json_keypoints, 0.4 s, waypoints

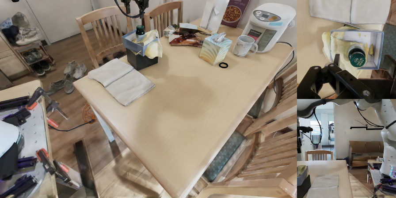R 661 232 284, -2 -2 -100, -34 94 -2, 80. Camera 349 -429 562, 32 54 -78, 86 -50 0
{"arm": {"points": [663.1, 234.6, 404.0, 678.0, 184.7, 284.9, 643.8, 278.4, 283.2]}}

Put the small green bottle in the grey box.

{"arm": {"points": [643.1, 227.3, 406.6, 657.5, 179.4, 286.6, 623.2, 273.3, 286.6]}}
